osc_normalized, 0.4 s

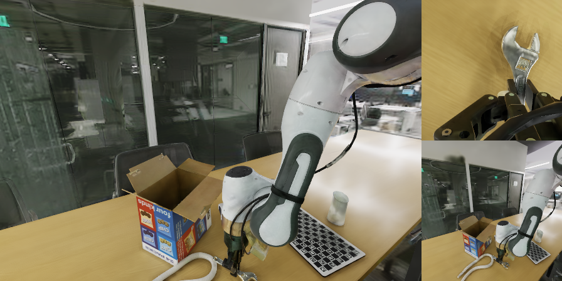R 487 177 27, 1 1 -100, -57 82 0, 16. Camera 62 431 608, 88 -38 -30, -40 -91 -3

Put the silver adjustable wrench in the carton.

[0.002, 0.003, 0.531, 0.004, -0.014, 0.248, 1.00]
